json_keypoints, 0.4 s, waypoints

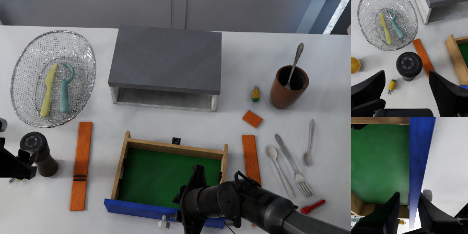R 216 -15 67, 11 44 -89, -99 12 -6, 28. L 297 316 178, 61 -19 -77, -31 -95 -1, 71. Camera 5 7 861, 49 -1 -87, 2 -100 3
{"right": {"points": [203.4, -67.7, 173.9, 239.8, -17.7, 68.3, 192.4, -12.1, 65.4]}, "left": {"points": [224.6, 339.5, 270.6, 283.2, 273.0, 177.7, 311.4, 359.5, 178.2]}}

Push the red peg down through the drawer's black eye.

{"right": {"points": [193.4, -89.8, 212.6, 224.9, -41.0, 104.9, 177.4, -40.5, 101.8]}, "left": {"points": [224.8, 339.7, 270.8, 283.2, 272.2, 178.5, 311.8, 359.3, 178.4]}}
